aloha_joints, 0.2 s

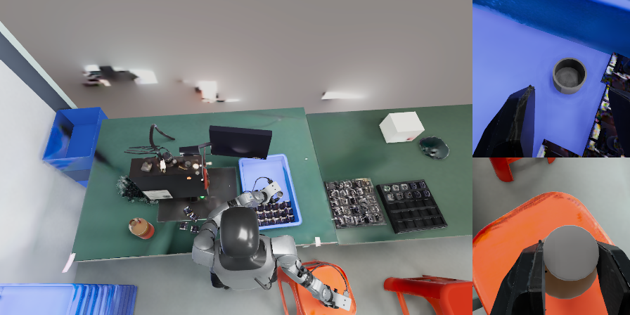R joints 0 -6 -124 37 -2 22 11, -193 -424 -89, -28 -64 -72, -90 43 -3, 32. L joints -62 -1 -52 19 -41 53 7, 282 -180 60, 33 -68 -66, -90 -44 0, 49. Camera -112 22 1204, 47 -2 -88, -5 -100 -1
[-1.085, -0.016, -0.912, 0.332, -0.724, 0.934, 0.114, 0.62, -0.002, -0.102, -2.157, 0.647, -0.027, 0.384, 0.184, 0.40]

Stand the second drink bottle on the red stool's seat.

[-1.085, -0.016, -0.912, 0.332, -0.725, 0.934, 0.114, 0.61, 0.026, -0.113, -2.142, 0.629, -0.029, 0.378, 0.180, 0.00]
